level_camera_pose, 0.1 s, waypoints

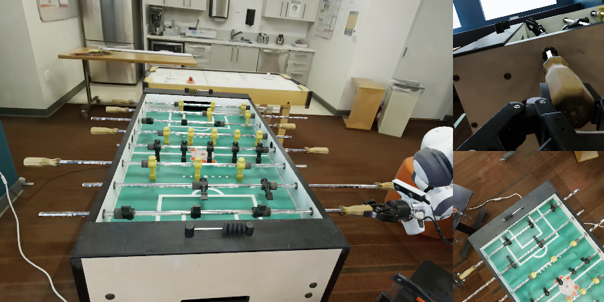R 555 606 769, -99 -1 -16, -16 23 96, 35. Camera 679, 5 47 88, 100 -10 0
R639652442401499484484523596035

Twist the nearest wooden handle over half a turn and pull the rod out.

R637651442401500486487521597000
